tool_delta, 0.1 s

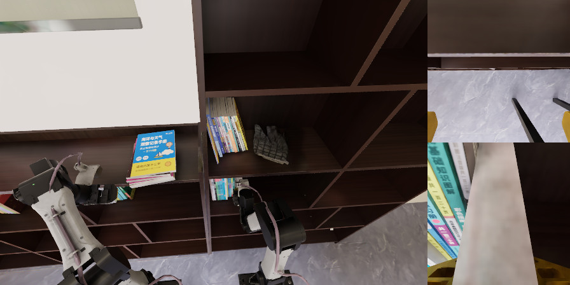R 133 839 469, -3 45 89, 100 -6 6, 31. L -426 582 307, -1 90 43, 100 -2 7, 94. Camera 993, -1 71 70, 100 1 0

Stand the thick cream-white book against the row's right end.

R496498503500499499499 L500500500500500500501
